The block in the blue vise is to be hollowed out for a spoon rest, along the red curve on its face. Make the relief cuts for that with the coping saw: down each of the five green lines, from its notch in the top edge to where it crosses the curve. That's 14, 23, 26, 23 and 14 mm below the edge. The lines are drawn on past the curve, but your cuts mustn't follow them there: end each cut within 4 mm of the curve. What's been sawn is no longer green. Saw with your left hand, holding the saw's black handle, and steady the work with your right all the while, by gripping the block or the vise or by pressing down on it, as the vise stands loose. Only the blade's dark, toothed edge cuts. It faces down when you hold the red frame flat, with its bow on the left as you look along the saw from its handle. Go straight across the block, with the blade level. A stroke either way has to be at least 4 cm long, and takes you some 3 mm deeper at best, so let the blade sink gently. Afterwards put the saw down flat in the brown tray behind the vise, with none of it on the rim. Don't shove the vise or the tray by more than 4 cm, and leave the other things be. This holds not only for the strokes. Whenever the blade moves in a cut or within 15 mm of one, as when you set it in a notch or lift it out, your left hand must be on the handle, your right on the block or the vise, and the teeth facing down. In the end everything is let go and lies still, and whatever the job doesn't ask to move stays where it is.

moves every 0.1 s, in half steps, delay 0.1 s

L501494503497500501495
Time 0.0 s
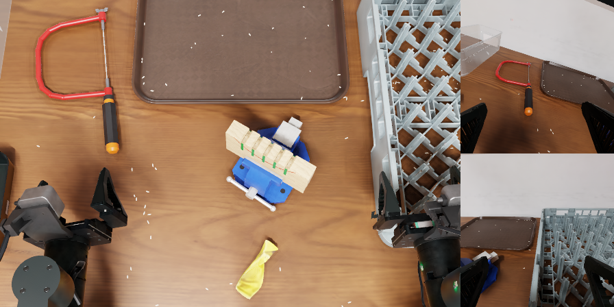C570 R563678301491513599600503509098 L440681301496516599596472508097

L502486505493500501495
L502480519480502504492
L504462533477502506494
L506472552471504508492
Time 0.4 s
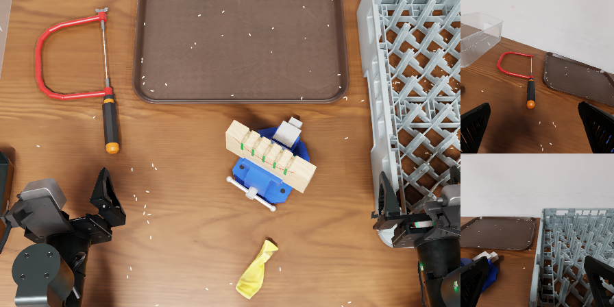C570 R563678301491513599600503509098 L440683302496527596596473511089

L505492563468504511494
L503512575465504512492
L503518586466504515494
L501520603470504516492
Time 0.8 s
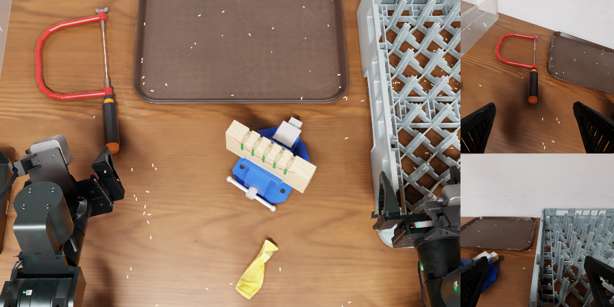C570 R563678301491513599600503509098 L441687312497550586597479516078

L500524614473504518494
L499528629481504520492
L500534636488506521494
L500546618493504519492
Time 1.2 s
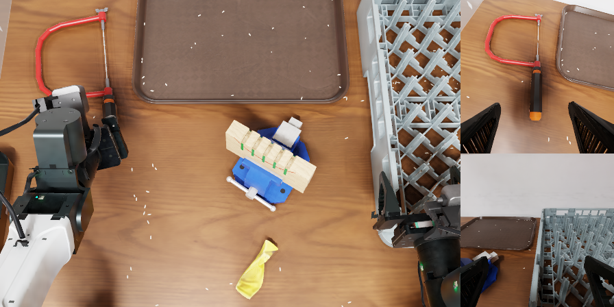C570 R563678301491513599600503509098 L441697330494566574598489517067

L499554598498504517495
L500544560503504512492
L499532533502502510494
L502508519504502506500
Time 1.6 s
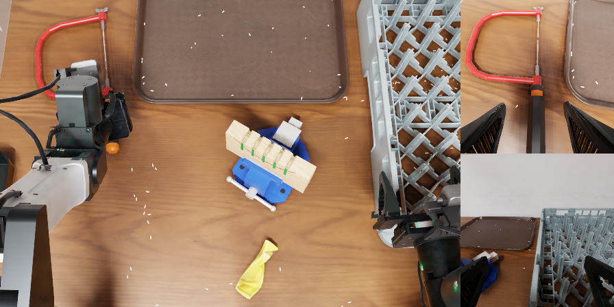C570 R563678301491513599600503509098 L440708343491569572599496516057

L502498514504502506500
L505494513505502504500
L505494512505502504500
L504494511
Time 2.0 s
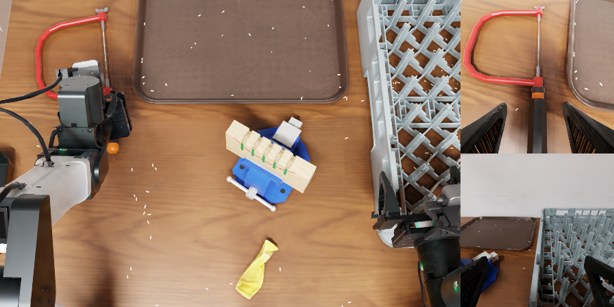C570 R563678301491513599600503509098 L440709344490568573599497516056

L505496509
L503496508
L503494508
L501494507
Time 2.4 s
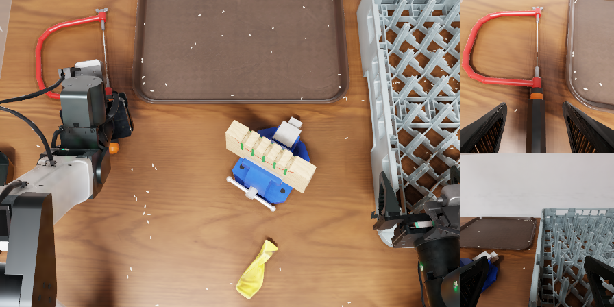C570 R563678301491513599600503509098 L441709344490568573599498516056

L501494507
L500494504
L501496503
hold
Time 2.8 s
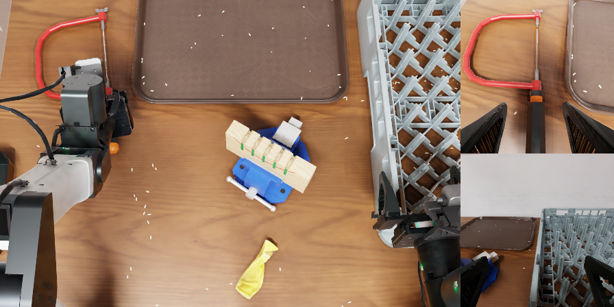C570 R563678301491513599600503509098 L441708345490567573599498515056

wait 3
L497508501
L496516503
L494538504
L493556501496502500500
